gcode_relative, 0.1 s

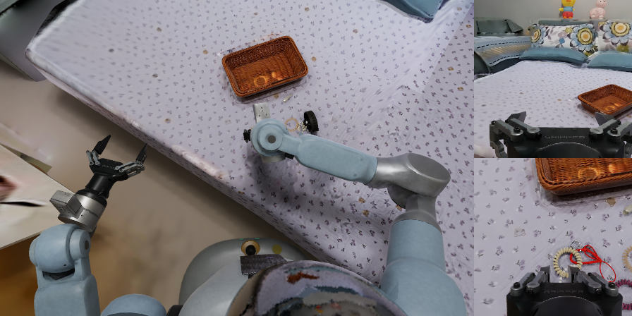R 514 -32 56, 44 5 -89, 13 -99 1, 28. L 419 318 264, 92 -29 -26, -29 -96 3, 104. Camera 123 46 926, 33 -2 -94, -5 -100 0

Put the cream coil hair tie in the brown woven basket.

T1 G91 G1 X0.9 Y0.5 Z-2.3 A0.0 B0.0 C0.0 S26.7
